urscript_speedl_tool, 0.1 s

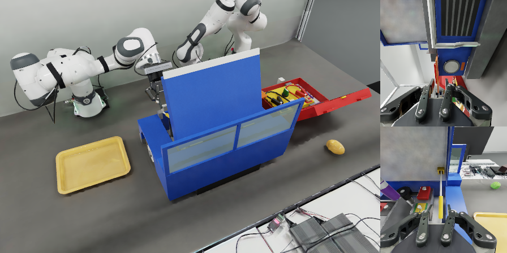R -112 770 894, 32 66 -68, -91 0 -42, 42. L 211 900 1229, 74 4 -68, -5 100 0, 32. Camera 1077, 0 71 70, 100 0 0

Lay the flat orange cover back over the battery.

speedl(in_tool([0.000, 0.000, 0.000, 0.00, 0.00, 0.00]), a=5) # right
rq_move(128) # right
speedl(in_tool([-0.001, -0.002, 0.005, 0.04, 0.00, 0.02]), a=5) # left
rq_move(158) # left
